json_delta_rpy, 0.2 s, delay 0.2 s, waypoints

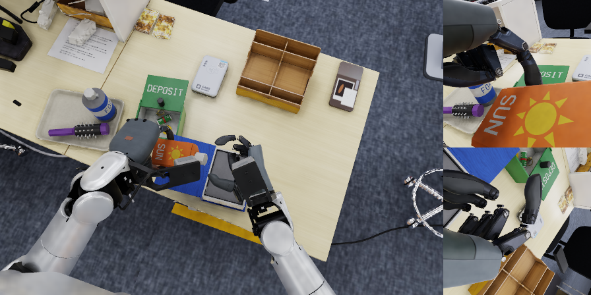R 356 50 218, -8 99 -15, 99 10 11, 62, tips 22 88 51, 7 167 134, -22 86 78, -43 102 81, -63 119 75. L 344 164 188, 14 -22 -96, -99 -10 -12, 59, tips 20 -57 57, 16 -154 141, -18 -102 59, -38 -117 64, -56 -130 67. Camera 195 -10 851, 28 9 -96, 29 -96 0

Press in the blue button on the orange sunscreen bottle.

{"right": {"position": {"x": -3.0, "y": 2.0, "z": 0.0}, "rotation": {"roll": -6.6, "pitch": -1.7, "yaw": -0.3}, "grip": 0.51, "thumb": {"thumb_x": -0.1, "thumb_y": 1.0, "thumb_z": -0.3}, "index": {"index_x": 0.0, "index_y": -4.3, "index_z": -0.1}}, "left": {"position": {"x": 1.3, "y": 1.6, "z": 1.0}, "rotation": {"roll": 1.8, "pitch": -0.3, "yaw": 0.1}, "grip": 0.13, "thumb": {"thumb_x": -0.1, "thumb_y": 0.1, "thumb_z": -0.8}}}
